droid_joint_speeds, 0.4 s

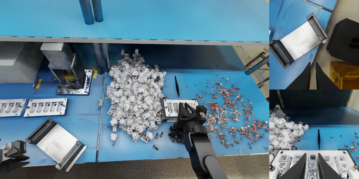R joints -28 27 27 -64 -36 -12 6, 628 -331 73, 97 -5 -23, -5 -100 0, 21. L joints 56 -47 -65 88 67 -34 -68, 452 205 133, 11 -32 -94, -94 -34 0, 9. Camera 432 -68 553, 50 -10 -86, -7 -99 8

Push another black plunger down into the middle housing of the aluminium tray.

[-0.16, 0.05, 0.05, -0.09, -0.06, -0.05, 0.76, 0.79, 0.00, 0.00, 0.00, 0.00, 0.00, 0.00, 0.00, 0.91]
